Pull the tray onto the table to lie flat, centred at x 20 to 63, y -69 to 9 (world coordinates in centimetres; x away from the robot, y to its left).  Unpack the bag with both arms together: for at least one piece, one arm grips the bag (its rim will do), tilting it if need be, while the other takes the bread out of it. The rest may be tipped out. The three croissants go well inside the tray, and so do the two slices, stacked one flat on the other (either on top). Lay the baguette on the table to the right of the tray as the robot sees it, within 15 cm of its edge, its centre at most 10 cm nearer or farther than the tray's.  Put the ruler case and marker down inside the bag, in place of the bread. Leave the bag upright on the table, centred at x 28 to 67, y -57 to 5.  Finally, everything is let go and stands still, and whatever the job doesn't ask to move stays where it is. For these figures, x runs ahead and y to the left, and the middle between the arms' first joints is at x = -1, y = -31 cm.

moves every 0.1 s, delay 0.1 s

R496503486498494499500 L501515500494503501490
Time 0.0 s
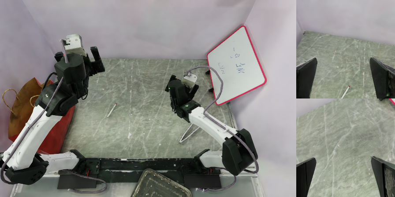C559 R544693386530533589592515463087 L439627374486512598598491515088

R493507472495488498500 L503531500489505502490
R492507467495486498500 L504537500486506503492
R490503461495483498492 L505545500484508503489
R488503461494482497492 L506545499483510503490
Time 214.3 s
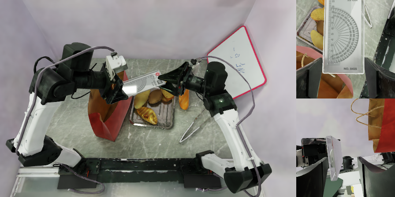C559 R510638355412513545512599495045 L479635342580551532538499407068

R492483506505502503500
R492482506506502503500
R494481505506502503500
R496481503506502503500
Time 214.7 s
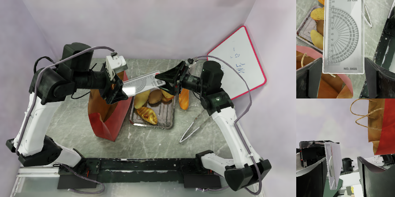C559 R507639357412513546512599495045 L479635342580551532538499407068

R499481502506501503500
R500481501505501503494
R500481500505501503494
R500481500505501503488
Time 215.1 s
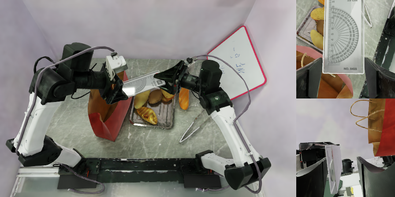C559 R507637357412512546512599496038 L479635342580551532538499407068

R500484500505501503488
R500489500503501502488
R500495500502500502488
R500498499500500501488
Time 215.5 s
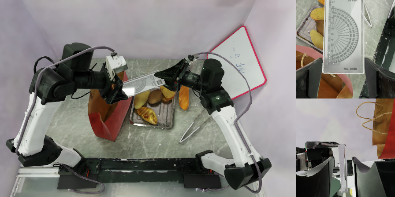C559 R507634357412509547510600499024 L479635342580551532538499407068

R500499499500500500488
R500501499499500500490
R500501499499500500491
R500502498499500500493
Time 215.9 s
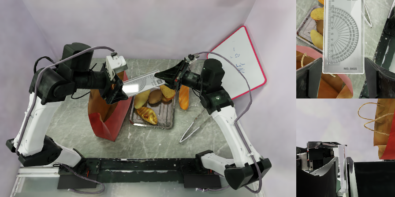C559 R507633357413508548509600500010 L479635342580551532538499407068

R500501498500500500494
R500501498499500500495
R500501499499500500495
R500501498499500500504
R500501498
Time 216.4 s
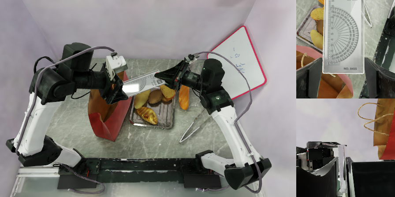C559 R507633357413508548509600500009 L479635342580551532538499407068

hold
hold
hold
hold
hold
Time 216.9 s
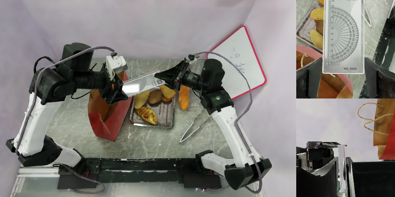C559 R507633357413508548510600500009 L479635342580551532538499407068

hold
hold
L499500501500500500519
L499500501500500500519
L500500501500500500516
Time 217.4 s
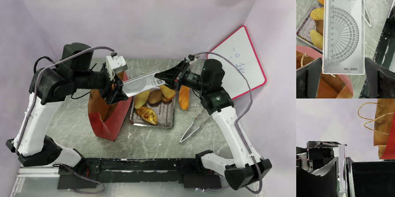C559 R507633356412508547508600499009 L479635342580551532537500407085

R501503502
R501504503
R501504503
R501504503
R500503502
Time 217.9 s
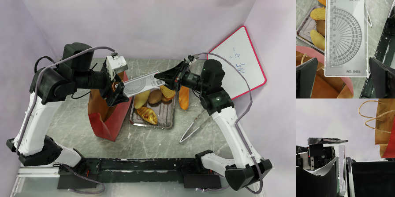C559 R507633356412508547508600498009 L479635342580551532537500407086

R500502502
R500501502 L493485498502499494500
R500501502 L487471498505497488500
R500501502 L485467497505497486500
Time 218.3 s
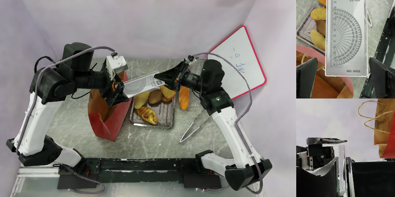C559 R507634356413508548509600499009 L477634343580549534540499408086

L476469499506492487500
L467477504506487490500
L471487506503487493500
R499500500505500495500 L469497510501485496500
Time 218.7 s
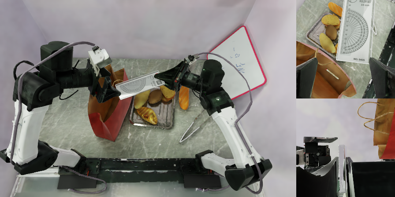C559 R507634357413508548509600499009 L467627344579540546550501414086

R498498499510500490500 L468501513500484497500
R499497498510500489500 L472503514499485498500
R499491496513501488500 L467502515499482498500
R500489494516502486500 L465501514500482498500
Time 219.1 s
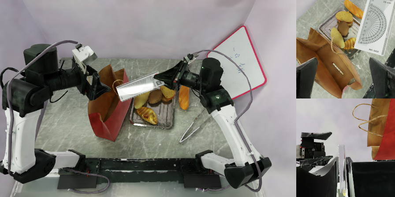C559 R506635357413513548518598506009 L458627348571539558563500422086

R499491495514503488500 L468502512500483498500
R500492497515504486500 L464503513500481499500
R501494498515504485500 L464503513500481499500
R502494499513504486500 L468503512500484499500
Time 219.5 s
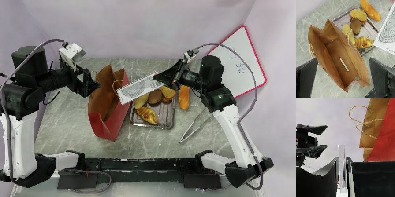C559 R505634355415517550530593519009 L447628352560539570576500435086

R502493498515504485500 L463506513499481499500
R503494498516504484500 L463507511499481499500
R502494498514504486500 L468506509499483499500
R503493498515504486500 L465508507498482499500
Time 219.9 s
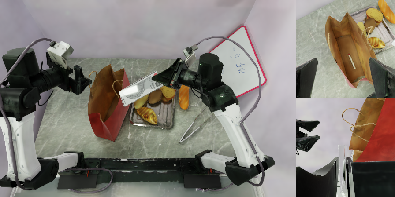C559 R505633354418521552542585532009 L435631355544541580588499452086

R504493498515504485500 L463510505497481500500
R504493498513504487500 L468510504497484500500
R504492498515504486500 L465514502496482500500
R505492498516505484500 L464517500495481500500
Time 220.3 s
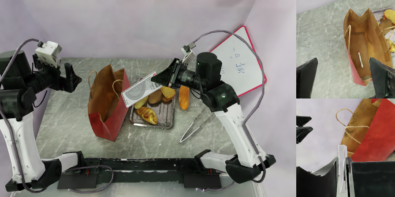C559 R504632353421525556553575541009 L424633357530543585594499467086

R505492499514504486500 L469516499495483499500
R505490499515504486500 L465516498494482500500
R507491500516505485500 L463517498494481500500
R506492500514505487500 L468517498494483499500
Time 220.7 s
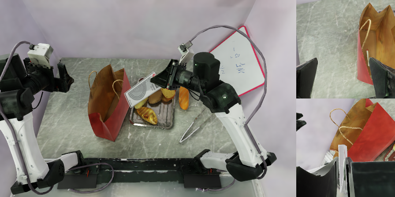C559 R503632352425529560563559551009 L412638357512548587599499487086

R505490499516505487500 L465521497493482499500
R507489501517506486500 L464520496493481499500
R507489502515506488500 L469517497494483499500
R507486502517505487500 L464518497493481500500
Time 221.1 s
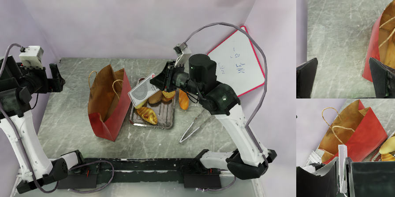C559 R503632351429531563570543557009 L402642356497553585600499504086

R508486503518506486500 L463519497493480500500
R508487503516506488500 L466518498494483499500
R507486501518505487500 L476514499496487499500
R509485503519506486500 L488508501498493499500
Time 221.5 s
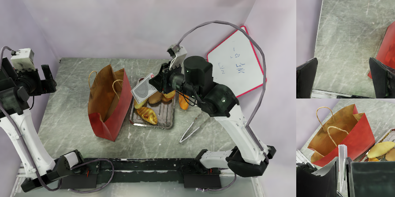C559 R502631351433531568575525562009 L393646355485557580598500518086

R508484502522507484500 L495504502499497499500
R507482501523507483500 L497502502
R508483502523508482500 L498501502
R508482503524509483500 L499501502
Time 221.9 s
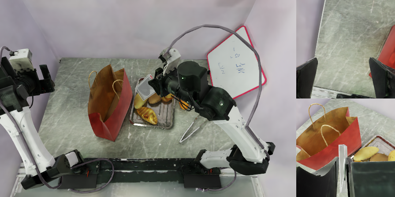C559 R501631349438530572576502565009 L393647355484558580598500519086

R498479495522512486500
R489477486520515490500
R489477487515515494500
R489476487509518501500
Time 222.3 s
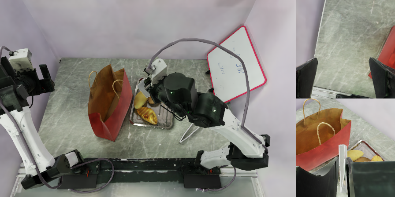C559 R493630342442527577574478563009 L393647356484558580598499520086

R493474487505521507500
R492473480502522511500
R497481483500518510500
R496487485498517511500
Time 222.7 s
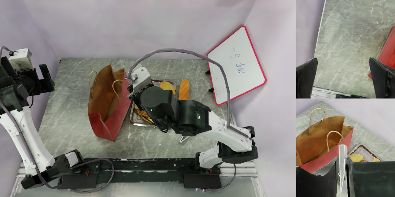C559 R484624335449521584581479554009 L392647356484558580598499520086

R494489486497517512500
R487485480497516516500
R490488483497512513500
R487495489499511512500
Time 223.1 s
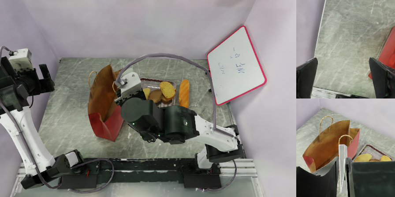C559 R476622329454518587587490548009 L392647356484558580598499520086

R485496495501511512500
R477492495502511515500
R481490496502509514500
R476495502502509512500
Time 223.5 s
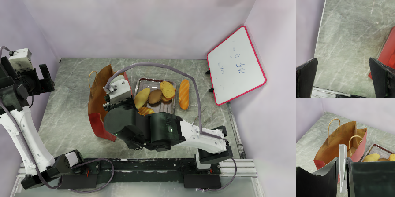C559 R467624327458515590590495543009 L392647356484558580598499520086

R476497510503510511500
R475497514503511511500
R481496513503509510500
R489500517502510506500
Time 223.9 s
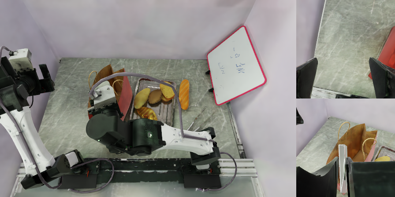C559 R456628328461511591592499540009 L392647356484558580598499520086

R498499518502510505500
R502501519501510504500
R501503517501509503500
R501505514501508501500
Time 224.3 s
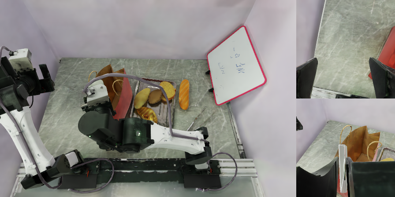C559 R454629332464509593593502536009 L392647356484558580598499520086

R501506511501507500500
R501507510500507500500
R502507510500507499500
R502507511500507499500
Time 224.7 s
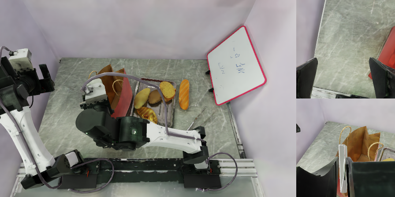C559 R452631335467509594594501534009 L392647356484558580598499520086

R504504510500507500500
R508498508500507502500
R511493506501506503500
R512491505501506503500
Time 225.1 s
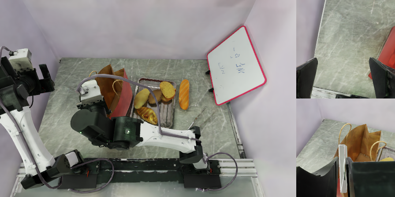C559 R450635336468510594595499532009 L392647356484558580598499520086

R512491505501506503500
R512492505500506503500
R512492504500505503500
R511492504500505502500
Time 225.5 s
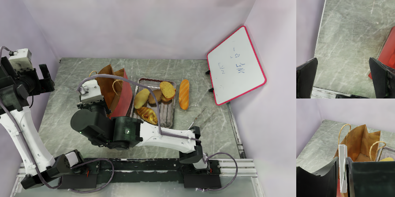C559 R451634337470509595595500530009 L392647356484558580598499520086

R508495503500503501500
R506496501
hold
hold
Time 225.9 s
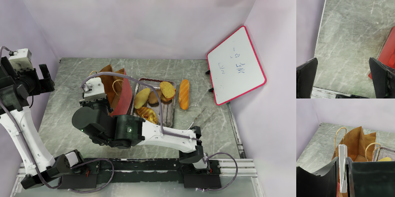C559 R453632337473509596596501527009 L392647356484558580598499520086

hold
hold
hold
hold
